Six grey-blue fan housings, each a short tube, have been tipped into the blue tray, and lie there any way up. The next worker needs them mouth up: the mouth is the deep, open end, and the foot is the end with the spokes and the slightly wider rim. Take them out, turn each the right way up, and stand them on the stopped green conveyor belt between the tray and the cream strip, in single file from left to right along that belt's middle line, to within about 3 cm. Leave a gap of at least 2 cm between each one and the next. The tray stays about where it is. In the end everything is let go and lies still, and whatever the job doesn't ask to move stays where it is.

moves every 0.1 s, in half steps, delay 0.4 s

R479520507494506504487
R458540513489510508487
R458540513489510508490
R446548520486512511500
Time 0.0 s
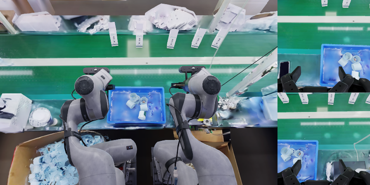C563 R560705363498586550600501502089e552659211 L445706360498588547600501503089e472658211

R441552525483516512500
R432560529480520513500
R447546527486516511500
R446548529484516510500
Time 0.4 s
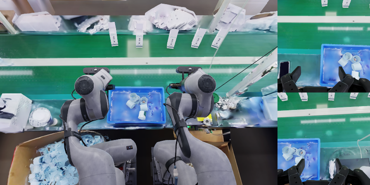C563 R556709364498589546600504498076e552657213 L445706360498588547600501503089e472658211

R441548529483518512500
R430552533480520513500
R443538530484516510500
R441542534482518509500
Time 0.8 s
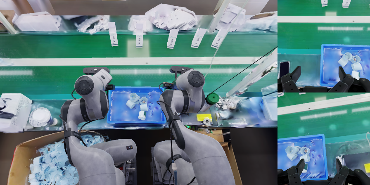C563 R548718366496592539599508490077e552650220 L445706360498588547600501503089e472658211

R439546534481520511500
R429552536479522512500
R442542532484516510500
R441544534482518509500
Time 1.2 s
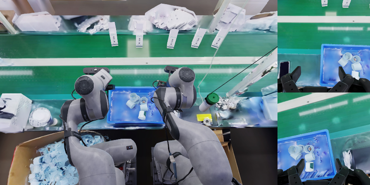C563 R540726368494595531598512482077e551644229 L445706360498588547600501503089e472658211

R436548535480520508500
R427554535479522510500
R439542533483516507500
R437548534483518507500
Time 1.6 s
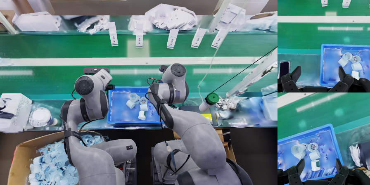C563 R532733370493597523595514472077e550638240 L445706360498588547600501503089e472658211

R434550534480520508500
R424556536478524509500
R437544534483518507500
R436548535481518506500
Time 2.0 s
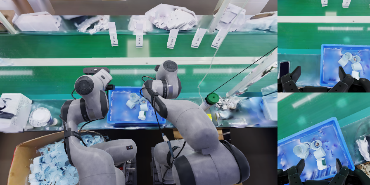C563 R524741372491599514592514463077e548633252 L445706360498588547600501503089e472658211

R433552536481520506500
R424558536479524507500
R436546531481518506500
R433550532481518506500
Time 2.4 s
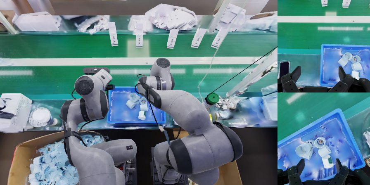C563 R516748375490599506588512454077e546631265 L445706360498588547600501503089e472658211

R432550534479520506500
R429550532479522506500
R435546528480518504500
R441540525482516505500
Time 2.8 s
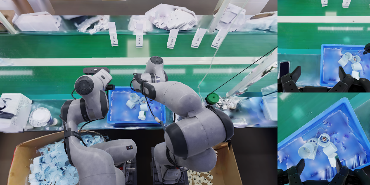C563 R508756377488599498583509445077e543631279 L445706360498588547600501503089e472658211

R449532522485514504500
R455524518485512504500
R462518515487510503500
R465512512489510504500
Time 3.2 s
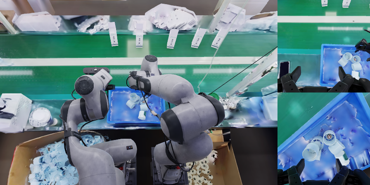C563 R500764380487599491578505438077e541633291 L445706360498588547600501503089e472658211

R469508509490508502500
R471506508490508502500
R472506506490508502500
R472506506492508503500
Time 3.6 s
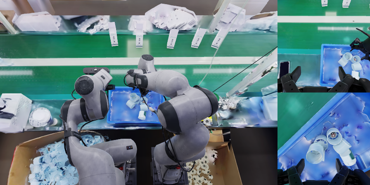C563 R495769383485598486575502434077e539635299 L445706360498588547600501503089e472658211

R478504505492506503500
R480500504495504502500
R486496502495504502500
R486492502496504503500
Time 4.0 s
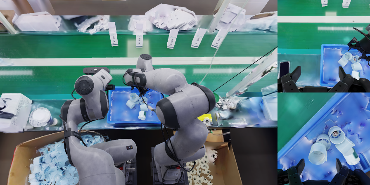C563 R493771383485598484574500432077e538637303 L445706360498588547600501503089e472658211

R488492501
R488492501
R491492500
R494496499
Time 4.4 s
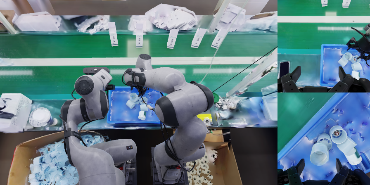C563 R492772384485597483573499432077e538637305 L445706360498588547600501503089e472658211

hold
hold
hold
hold
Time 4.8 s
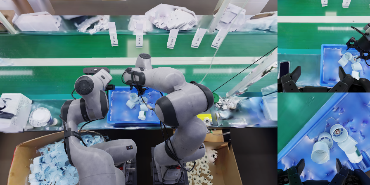C563 R491771384484597482572499431077e538637305 L445706360498588547600501503089e472658211

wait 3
R497522496
R493542492501500503500
R493546492
R492552494
R495550493
R495544493
R496538494
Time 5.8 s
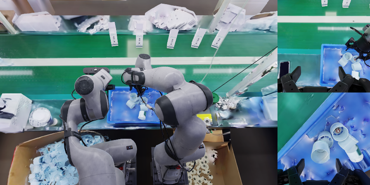C563 R490773383483597481572499430077e537638306 L445706360498588547600501503089e472658211

R496532494505496503500
R498522495505496503500
R501520494506496501500
R501520494506496501500
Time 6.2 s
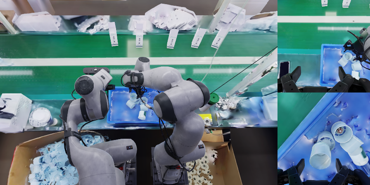C563 R488780382482596480571498430077e536640310 L445706360498588547600501503089e472658211

R499522493506496501500
R499520493504496500500
R501518494504496500500
R500514496504496500500
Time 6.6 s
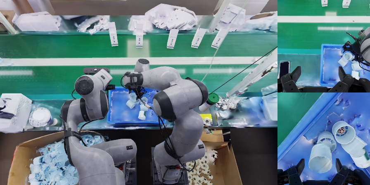C563 R488783382482596480571499429077e536641312 L445706360498588547600501503089e472658211

R501510498506496501500
R501508498506496501500
R503506499506496501460
R502506496506496501460
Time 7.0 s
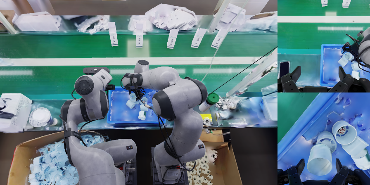C563 R487785381482596480571498429077e536642313 L445706360498588547600501503089e472658211

R502506496506496501460
R502504496504496500460
R504502495502498501460
R504502495500500500460
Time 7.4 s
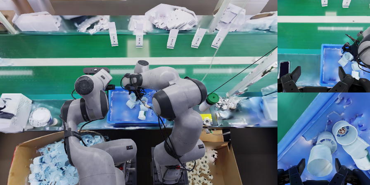C563 R487785382482596480571499430069e536642313 L445706360498588547600501503089e472658211

R504502495500500500460
R504502495
R504502495
R504502495
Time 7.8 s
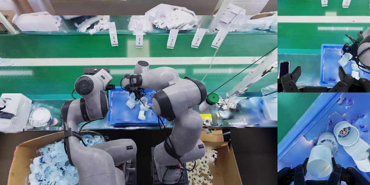C563 R487786382482597482572500430056e535642313 L445706360498588547600501503089e472658211

R504502495
R504502495
R504502495
R504502495
R504502495
R504502495
R504502495
R504502495
R504502495
R504478495 L500500500500500500487
R504454495 L500500500500500500487
R506424496501498498490 L500500500500500500489
R506398496501496498490
R507388495499494497490
